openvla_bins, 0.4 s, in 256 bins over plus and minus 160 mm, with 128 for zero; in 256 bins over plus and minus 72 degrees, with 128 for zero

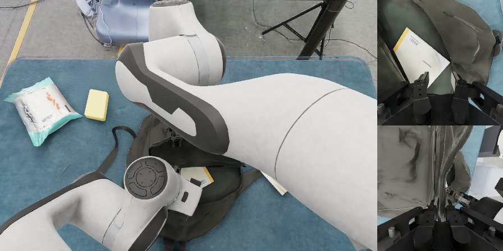R -32 34 673, 0 75 66, 14 65 -75, 9. L -52 188 735, 5 32 95, -39 88 -27, 42. Camera 847, -1 -39 -92

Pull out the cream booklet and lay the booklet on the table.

128 127 128 128 128 128 0 128 128 128 128 128 128 125
